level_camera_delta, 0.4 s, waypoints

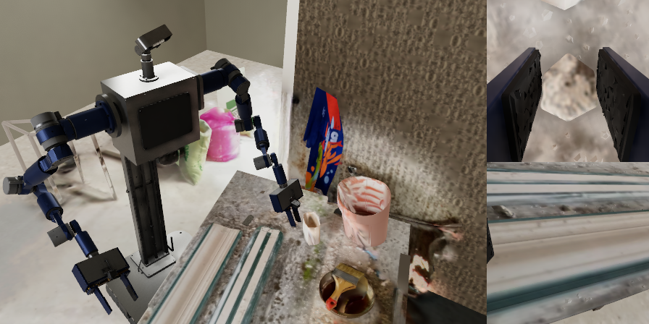R -381 1121 859, 60 42 -68, -65 -25 -72, 86. L 227 1274 1401, 32 90 -29, -67 0 -74, 30. Base. Head 25 50. Camera 1290, 0 56 83, 100 0 0

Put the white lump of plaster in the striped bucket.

L496492501500500501494 B500500500
